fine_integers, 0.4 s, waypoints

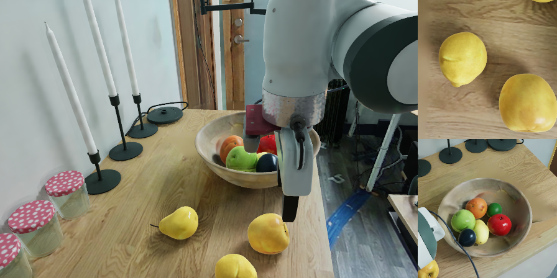R 472 23 149, 0 0 -100, 2 -100 0, 78. Camera 526 432 510, 15 -85 -51, -99 -14 -7
47161,2313,14900,31367,283,-58,7831

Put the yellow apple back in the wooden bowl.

49511,1154,7762,30813,2212,23,7950
